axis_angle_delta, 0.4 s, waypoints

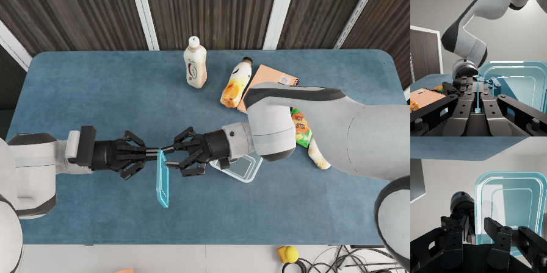R 451 95 182, -29 96 1, -96 -29 1, 27. L 448 126 211, 5 -100 0, -100 -5 -1, 2. Camera 198 -20 873, 41 3 -91, 3 -100 -2

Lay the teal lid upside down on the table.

right position: 0.2 -7.1 -0.5; rotation: -0.23 -0.97 -0.03 5.9; gripper: 2.7
left position: 1.1 6.0 1.0; rotation: 1.00 0.08 -0.03 16.3; gripper: 0.0
